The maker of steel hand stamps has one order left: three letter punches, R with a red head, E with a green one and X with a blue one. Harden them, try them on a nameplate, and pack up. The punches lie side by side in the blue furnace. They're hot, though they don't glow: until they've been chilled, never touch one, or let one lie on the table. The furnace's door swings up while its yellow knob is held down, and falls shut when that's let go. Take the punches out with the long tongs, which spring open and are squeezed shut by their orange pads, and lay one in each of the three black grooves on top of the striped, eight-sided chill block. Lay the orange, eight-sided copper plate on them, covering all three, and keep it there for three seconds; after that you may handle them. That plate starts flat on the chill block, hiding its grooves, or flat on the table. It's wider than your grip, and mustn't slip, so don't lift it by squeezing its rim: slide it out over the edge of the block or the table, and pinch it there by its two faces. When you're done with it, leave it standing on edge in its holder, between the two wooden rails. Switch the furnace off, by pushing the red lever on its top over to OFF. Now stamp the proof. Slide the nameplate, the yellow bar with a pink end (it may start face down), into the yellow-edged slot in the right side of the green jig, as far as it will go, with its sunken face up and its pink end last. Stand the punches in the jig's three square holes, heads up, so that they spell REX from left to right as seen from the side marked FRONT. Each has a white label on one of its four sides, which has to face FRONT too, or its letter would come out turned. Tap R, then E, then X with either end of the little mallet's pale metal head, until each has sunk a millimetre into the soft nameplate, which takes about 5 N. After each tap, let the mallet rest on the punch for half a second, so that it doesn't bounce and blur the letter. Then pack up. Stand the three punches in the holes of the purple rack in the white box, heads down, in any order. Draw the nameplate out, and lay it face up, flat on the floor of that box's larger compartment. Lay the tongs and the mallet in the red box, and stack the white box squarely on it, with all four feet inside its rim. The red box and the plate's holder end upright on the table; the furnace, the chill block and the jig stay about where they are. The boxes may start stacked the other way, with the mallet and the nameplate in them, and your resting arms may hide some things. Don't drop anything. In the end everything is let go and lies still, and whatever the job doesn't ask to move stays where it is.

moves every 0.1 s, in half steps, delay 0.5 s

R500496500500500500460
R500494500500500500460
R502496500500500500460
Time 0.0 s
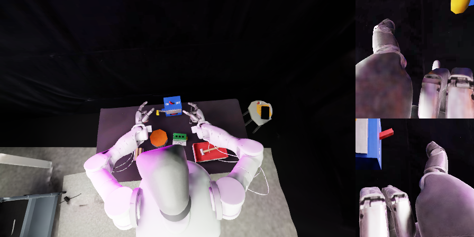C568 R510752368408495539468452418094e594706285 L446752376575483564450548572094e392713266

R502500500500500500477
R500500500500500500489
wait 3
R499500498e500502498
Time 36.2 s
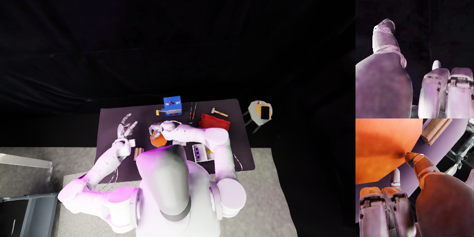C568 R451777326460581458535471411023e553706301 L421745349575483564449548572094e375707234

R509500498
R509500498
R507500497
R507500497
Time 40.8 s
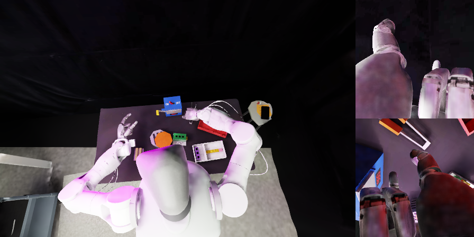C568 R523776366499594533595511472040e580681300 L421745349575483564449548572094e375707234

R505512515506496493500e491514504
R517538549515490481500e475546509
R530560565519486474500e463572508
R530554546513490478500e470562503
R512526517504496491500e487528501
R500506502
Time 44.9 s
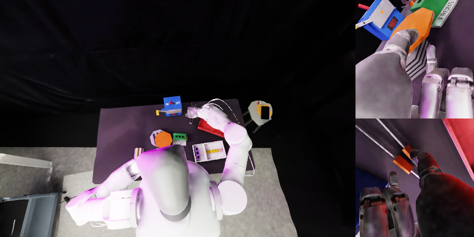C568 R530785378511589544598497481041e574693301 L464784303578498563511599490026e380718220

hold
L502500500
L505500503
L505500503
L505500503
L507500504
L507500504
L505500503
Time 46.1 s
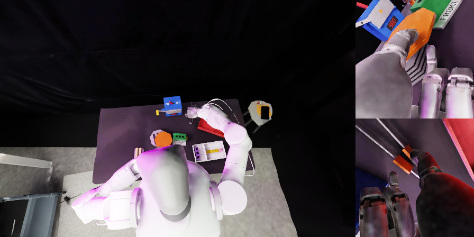C568 R530785378511589544598497481041e574693301 L467785305577498564511599491026e383723222

L503500503
L505500503
L507500504
L505500503
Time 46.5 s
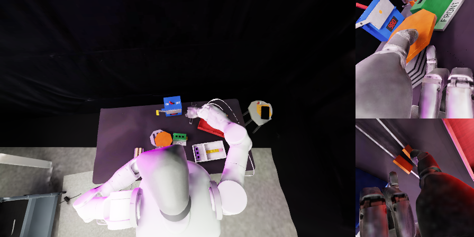C568 R530785378511589544598497481041e574693301 L468785306577498564511599491026e384724222

L503500503
L503500503
L505500503
L507500504
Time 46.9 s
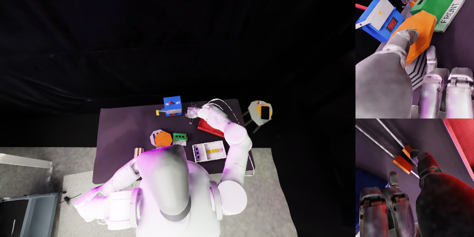C568 R530785378511589544598497481041e574693301 L469785307577498564511599491026e385725223

L507500504
L503500503
L500500502500500500475
L500500500500500500475
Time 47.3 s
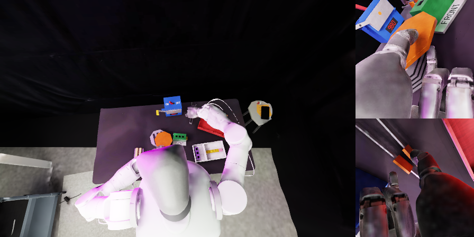C568 R530785378511589544598497481041e574693301 L470784308577498564511599491026e385726223

hold
hold
hold
hold
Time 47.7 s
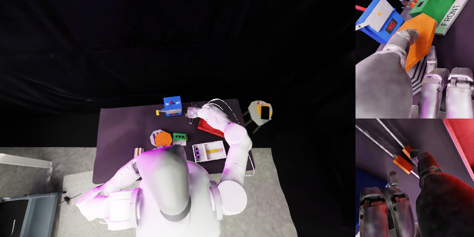C568 R530785378511589544598497481041e574693301 L471784308577498564511599491016e386727224

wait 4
L500484500
L500468500
L500438502
L500414502
L498446501
L498486501
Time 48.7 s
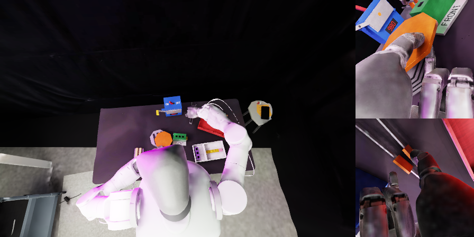C568 R530785378511589544598497481041e574693301 L471784308577498564511599490006e385726224

hold
hold
hold
L498498501499498498498e500502498
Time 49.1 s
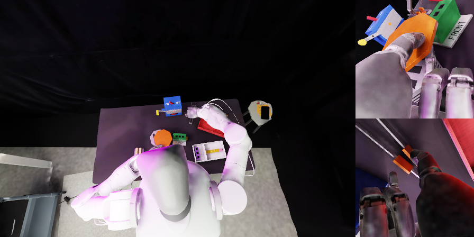C568 R530785378511589544598497481041e574693301 L471771308577498564511599490006e382722224

L493498503492492492498e502502492
L487496503483488484498e504504484
L480492508477482476498e506506477
L471490508472478469498e507506471
L466486506469474464498e506504466
L459480507468472460498e507502463
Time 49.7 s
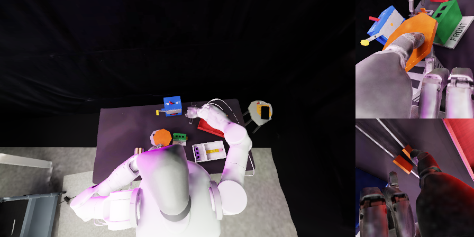C568 R530785378511589544598497481041e574693301 L470770308576498565513599489006e382722223

L455476506469472458498e508500459
L450472504469472456498e508498457
L446468504471474456498e506494456
L442466503477474458498e506490458
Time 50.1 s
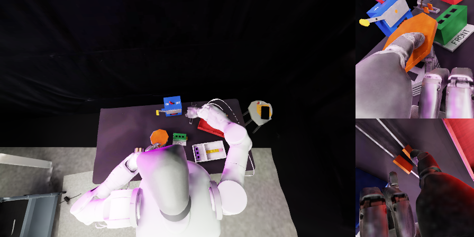C568 R530785378511589544598497481041e574693301 L466768309565497576534591475006e383723218

L444464501481476460498e505488460
L449466500484478465498e506490465
L454470502488482471498e505490470
L465476500493488478498e503492478
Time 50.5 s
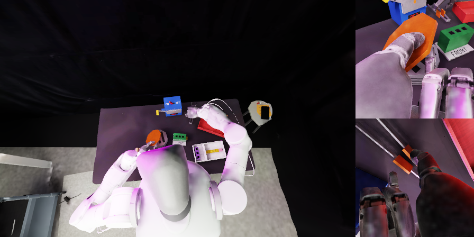C568 R530785378511589544598497481041e574693301 L458761310547497588566567467006e385722209

L478486499496492489498e501494488
L490496500e501498494
hold
hold
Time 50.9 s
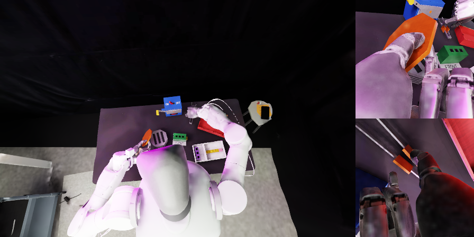C568 R530785378511589544598497481041e574693301 L447753311531499595587541472006e386720202

hold
hold
L497502497497498495498e501500496
L488508489489492487498e506498483
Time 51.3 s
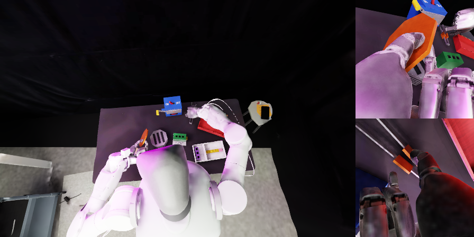C568 R530785378511589544598497481041e574693301 L444750311526499596591534475006e386719199

L475516478478482478498e514494466
L463522466472476473498e519490453
L454526458468472470498e523484446
L450528451467470467498e524478442
L451528447468472470498e524472444
L456524451473474475498e522472452
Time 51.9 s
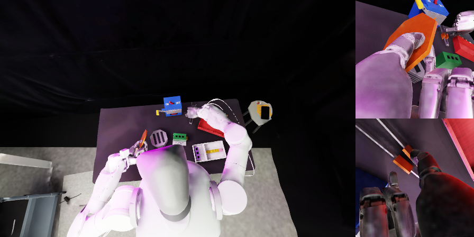C568 R530785378511589544598497481041e574693301 L442751310522504598594526478006e387719197

L465516459478480480498e517476463
L477510474487488487498e511484478
L492504490495496495498e504494493
hold
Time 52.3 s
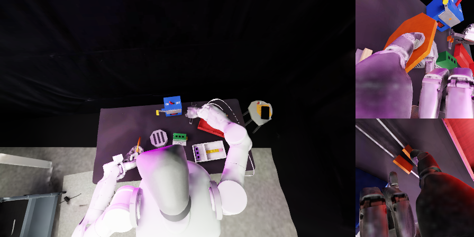C568 R530785378511589544598497481041e574693301 L432755302505523597600500495006e392715186

hold
hold
hold
L500502500
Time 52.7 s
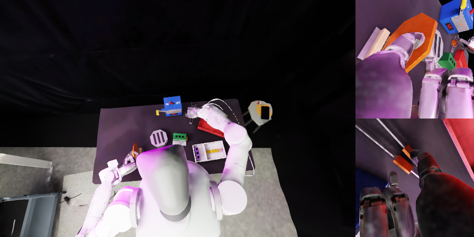C568 R530785378511589544598497481041e574693301 L426757295497536593599488508006e395711179

L500506502502502499498
L500508502503502497498e471476518
L501506502503502497498e460466523
L502508500
L500508500
L500506500e483482512
L500504500e478478515
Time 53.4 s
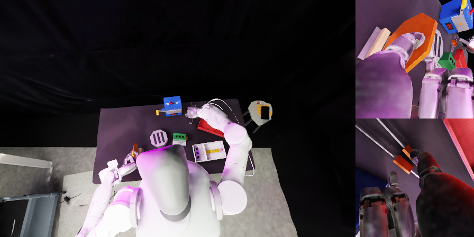C568 R530785378511589544598497481041e574693301 L426758295498535594599487507006e394711180

L500506500
L500506500
L500506500
L500506500
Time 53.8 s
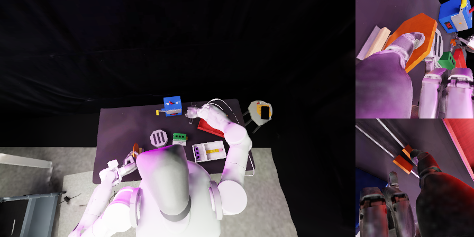C568 R530785378511589544598497481041e574693301 L426759295499534594599486507006e390707183

L500506500e489492510
L500506502e489492512
L500506500
L500506500
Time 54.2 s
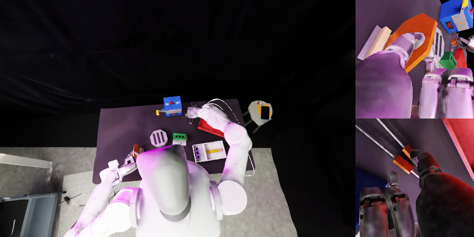C568 R530785378511589544598497481041e574693301 L426760295499535594599486506006e387704185

L500506500
L500506500
L500506500
L500504500
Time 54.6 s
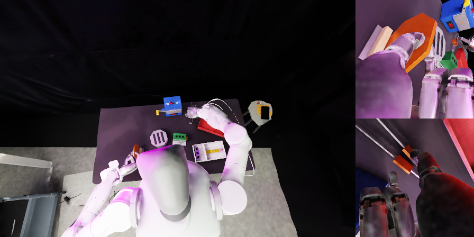C568 R530785378511589544598497481041e574693301 L426762295499535594599486506006e386704186

L500506502
L500508502
L500506500
L500506500
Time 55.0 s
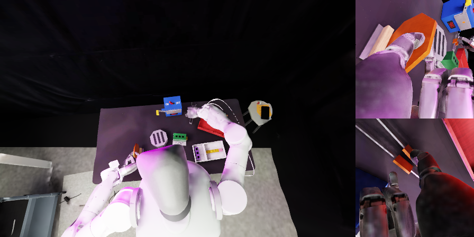C568 R530785378511589544598497481041e574693301 L426763295499535594599486506006e386704187

L500504500
L500502500500500500523
L500500500500500500523
L500500500500500500515
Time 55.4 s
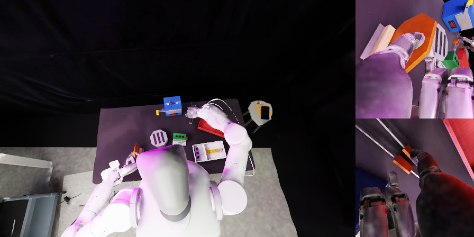C568 R530785378511589544598497481041e574693301 L426764295499535594599486506006e385704187

hold
hold
hold
hold
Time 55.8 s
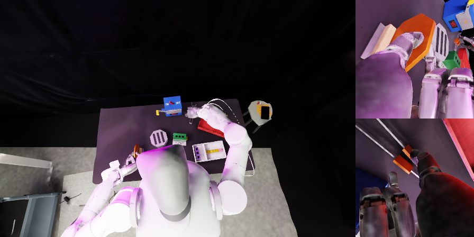C568 R530785378511589544598497481041e574693301 L426765295499535594599486506015e385705187

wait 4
L498472489500500500540
L499442477500500500540
L500464484500500500527
L499494496500500500509
hold
